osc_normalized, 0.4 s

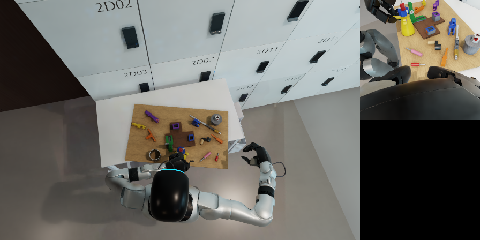R 238 -318 156, 15 81 -57, 97 -23 -8, 24, tips -27 70 135, -27 100 127, -55 42 57. L 200 -15 82, 51 -8 -86, -14 -99 1, 19, tips 25 68 127, 30 97 126, 56 43 50. Camera -14 -21 1181, 36 2 -93, 8 -100 1

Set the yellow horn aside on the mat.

[0.000, 0.000, 0.000, 0.000, 0.000, 0.000, 0.37, 0.000, 0.000, 0.000, 0.000, 0.000, 0.000, 0.000, 0.000, 0.000, -0.006, -0.002, 0.056, 0.000, 0.000, 0.000, 1.00, -0.007, 0.023, -0.006, -0.006, -0.021, -0.006, 0.000, 0.000, 0.000]
